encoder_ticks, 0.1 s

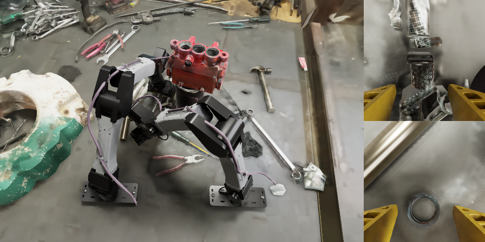R joints 58 113 65 -15 7 11, 251 133 24, 34 33 -88, 70 -71 0, 65. L joints -18 129 98 -45 6 1, 456 67 28, 20 -15 -97, -34 -94 8, 61. Camera -183 -32 854, 51 1 -86, 3 -100 0
2707,3329,2788,1874,2126,2178,65,1843,3519,3164,1533,2111,2055,61

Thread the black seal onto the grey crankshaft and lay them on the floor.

2710,3336,2773,1886,2124,2181,64,1841,3531,3163,1544,2101,2046,60
